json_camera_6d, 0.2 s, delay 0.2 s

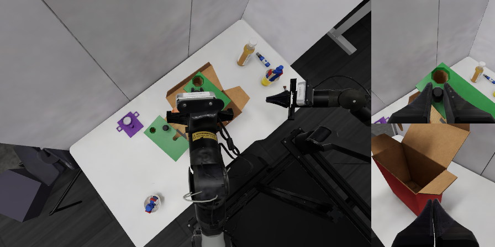R 308 -88 675, -86 -5 51, 17 -97 19, 0. L 28 -73 453, -4 -78 62, 100 -5 2, 14. Camera 948, 1 -20 -98
{"right": {"position": [0.308, -0.088, 0.675], "rotation": [-0.483, -0.247, -0.840, 0.165, -0.968, 0.189], "gripper": 0.000}, "left": {"position": [0.028, -0.073, 0.453], "rotation": [-0.016, -0.622, -0.783, 0.999, -0.045, 0.015], "gripper": 0.014}}

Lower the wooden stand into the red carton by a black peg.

{"right": {"position": [0.308, -0.087, 0.676], "rotation": [-0.483, -0.247, -0.840, 0.164, -0.968, 0.190], "gripper": 0.000}, "left": {"position": [0.067, -0.084, 0.466], "rotation": [0.001, -0.632, -0.775, 1.000, -0.004, 0.004], "gripper": 0.000}}
